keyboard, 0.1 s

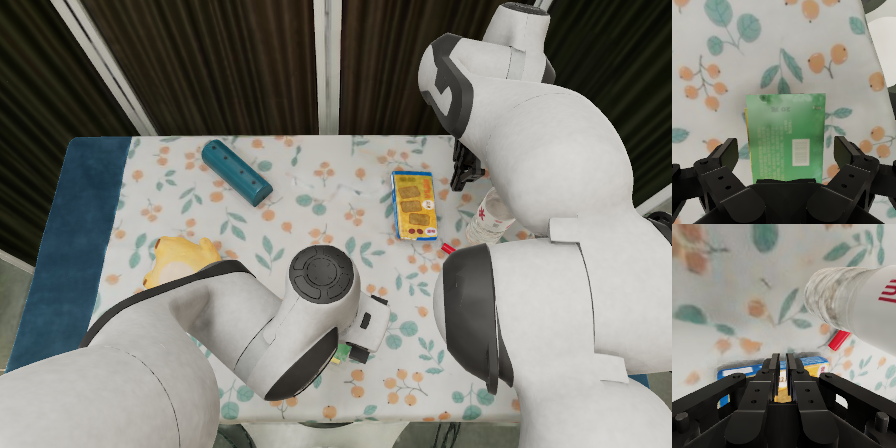R 237 793 435, -11 93 -35, 4 -35 -94, 8. L -18 793 145, 0 100 0, -37 0 -93, 85. Camera 876, 0 92 40, 100 0 0

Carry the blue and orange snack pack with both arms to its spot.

R> a1 r1
